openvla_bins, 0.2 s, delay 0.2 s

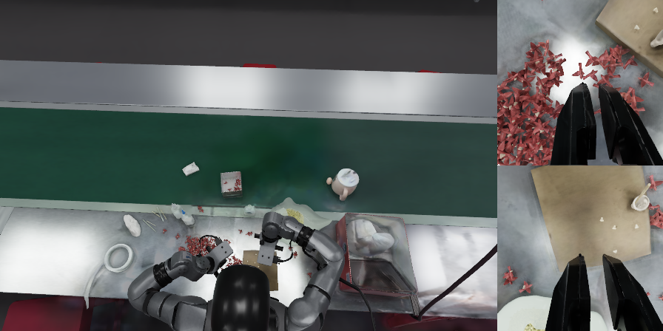R 61 311 913, -7 76 64, -97 -19 12, 14. L -88 336 931, 42 16 90, 60 69 -40, 9. Camera 1030, 0 -49 -87

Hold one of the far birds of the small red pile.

128 128 128 127 128 128 41 131 131 148 129 116 102 28
